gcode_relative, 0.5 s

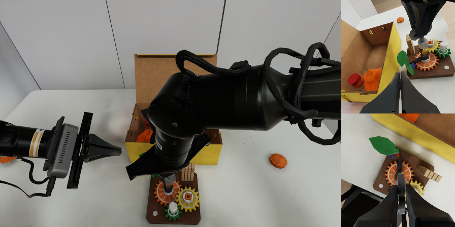R 224 -6 135, 20 9 -98, 43 -90 1, 10. L 261 115 147, 15 -90 -42, -96 -2 -30, 0. Camera 15 -16 491, 73 1 -68, -1 -100 -2

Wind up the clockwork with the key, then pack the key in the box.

T1 G91 G1 X42.0 Y-13.5 Z29.1 A2.0 B-1.4 C-9.4 S0.0
T2 G91 G1 X6.3 Y44.6 Z-9.0 A2.9 B11.2 C29.2 S28.1
